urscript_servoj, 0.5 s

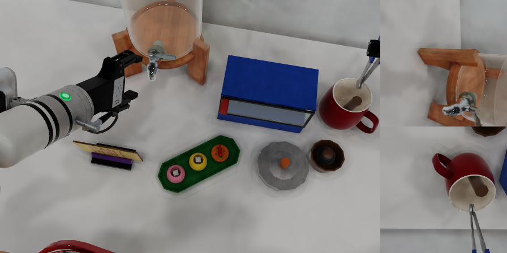R joints 44 64 -127 -88 -126 -56 51, 519 -305 219, 61 -2 -80, 4 100 0, 26. L joints -16 -103 115 123 164 67 -307, 417 108 212, 71 -33 -62, 63 -10 77, 59. Camera 115 -27 754, 39 5 -92, 12 -99 0
servoj([0.7665, 1.1139, -2.2109, -1.5388, -2.1961, -0.9857, 0.8872]) # right
rq_move(145) # right
servoj([-0.2742, -1.7908, 1.9989, 2.1493, 2.8546, 1.1690, -5.3507]) # left
rq_move(3) # left

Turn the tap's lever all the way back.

servoj([0.7324, 1.2591, -2.2697, -1.5371, -2.4754, -1.0163, 1.1470]) # right
rq_move(171) # right
rq_move(0) # left
